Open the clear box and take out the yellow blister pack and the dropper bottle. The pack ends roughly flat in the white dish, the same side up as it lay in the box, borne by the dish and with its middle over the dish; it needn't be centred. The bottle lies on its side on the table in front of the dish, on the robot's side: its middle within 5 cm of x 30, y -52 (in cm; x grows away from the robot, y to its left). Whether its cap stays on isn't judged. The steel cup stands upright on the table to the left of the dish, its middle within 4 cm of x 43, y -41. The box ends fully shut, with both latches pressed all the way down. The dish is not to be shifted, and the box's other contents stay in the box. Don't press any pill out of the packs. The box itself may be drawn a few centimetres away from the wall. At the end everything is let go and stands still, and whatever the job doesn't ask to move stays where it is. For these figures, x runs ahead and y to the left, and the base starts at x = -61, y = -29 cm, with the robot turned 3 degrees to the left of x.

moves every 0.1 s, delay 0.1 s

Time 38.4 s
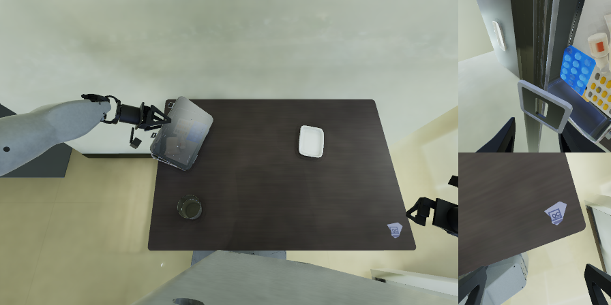C568 R628656266503600508593500462089e652575160 L445671348586551505449584519037e365583260 E508569

L501499499500500500492
L501498500500500500492
L500499500500500500492
L500499499500500500492
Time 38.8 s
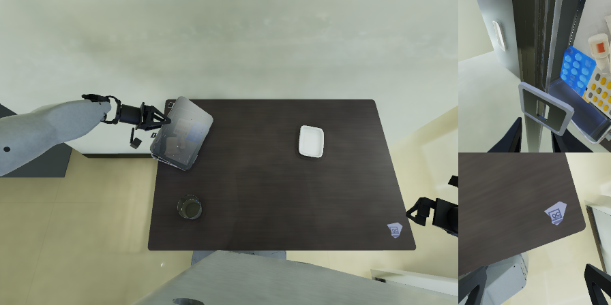C568 R628656266503600508593500462089e652575160 L445671348586551505449584518025e365583260 E508569

L500498500500500500492
L500499500500500500492
L500499500500500500492
L500498500500500500494
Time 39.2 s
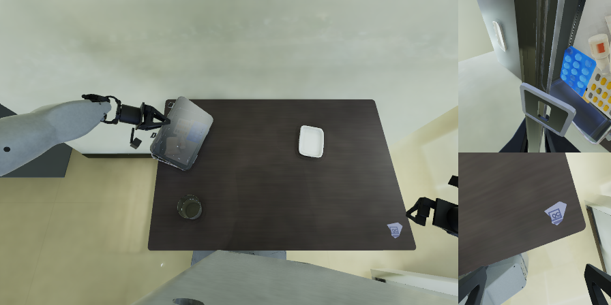C568 R628656266503600508593500462089e652575160 L445671347586551505449584518013e365583260 E508569

L500498500500500500495
L500499500500500500495
L500499500500500500495
hold
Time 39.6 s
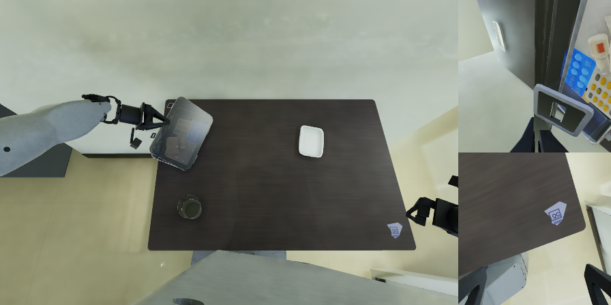C568 R628656266503600508593500462089e652575160 L445671348586551505449584518003e365583260 E508569

hold
hold
L500498499500500500506
L500498500
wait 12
L506491498502500507500
L512483496505500514500
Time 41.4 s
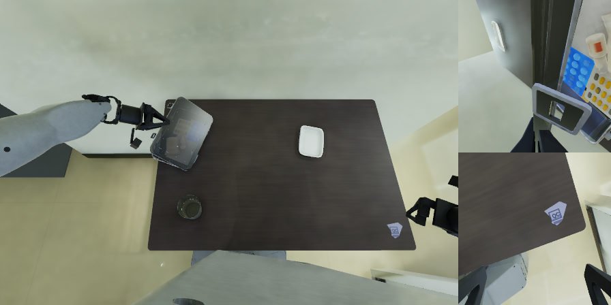C568 R628656266503600508593500462089e652575160 L445671347585552505448583518002e365582260 E508569

L518478492507501517500
L516477493507501517500
L516478494507501517500
L518479493507501517500
